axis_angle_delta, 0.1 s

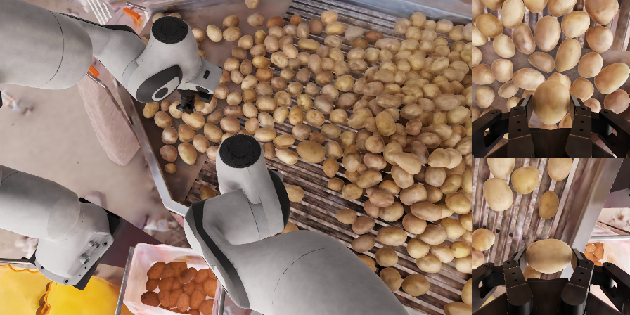R 216 -79 141, -4 -3 -100, -95 -29 5, 56. L 440 164 137, 10 1 -99, -99 -7 -10, 44. Camera 34 -153 995, 32 15 -93, 42 -91 0

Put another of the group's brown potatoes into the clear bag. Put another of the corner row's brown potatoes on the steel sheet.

right position: -6.7 5.7 -0.5; rotation: -0.90 0.41 0.12 4.1; gripper: 1.6
left position: 9.4 3.0 -0.6; rotation: 0.00 0.02 -1.00 7.5; gripper: 0.4
